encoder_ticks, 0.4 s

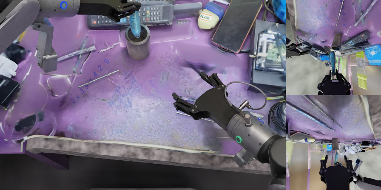R joints 81 69 -127 -127 -108 4 27, 393 -104 134, 69 52 -50, -60 80 0, 69. L joints -70 41 77 -79 106 -36 24, 547 23 215, 33 -75 -57, 81 54 -25, 18. Camera 151 9 851, 30 -1 -95, -1 -100 1
2971,2837,608,607,823,2096,2354,69,1250,2509,2923,1151,3249,1642,2319,18

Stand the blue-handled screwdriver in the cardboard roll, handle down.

2971,2837,608,607,823,2096,2354,70,1243,2500,2941,1158,3306,1697,2349,0
